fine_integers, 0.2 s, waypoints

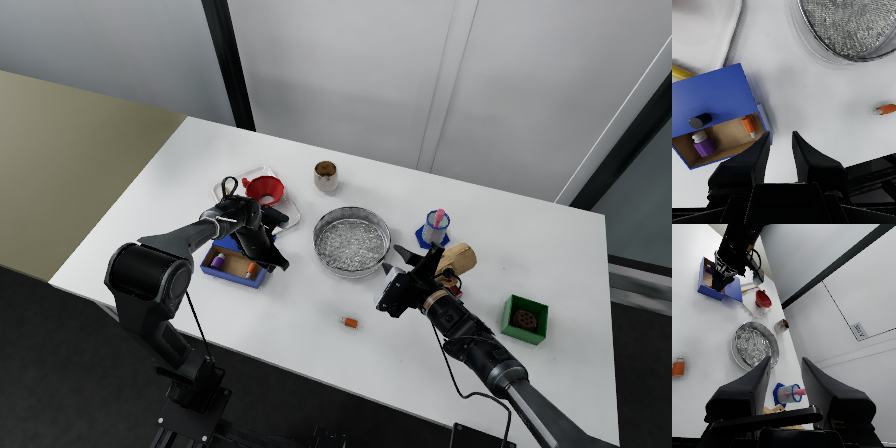R 301 -26 251, 68 67 -31, 61 -28 74, 37. L 286 270 88, 4 -7 -100, -28 -96 6, 28. Camera -109 -50 928, 55 19 -82, 33 -95 -1
30129,-2642,25057,16764,18426,18055,3712,28567,26975,8849,30429,-4264,725,2774

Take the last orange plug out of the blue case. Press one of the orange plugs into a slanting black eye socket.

28567,326,23790,16346,19134,18494,3604,28979,29023,8849,30910,-2789,437,2712
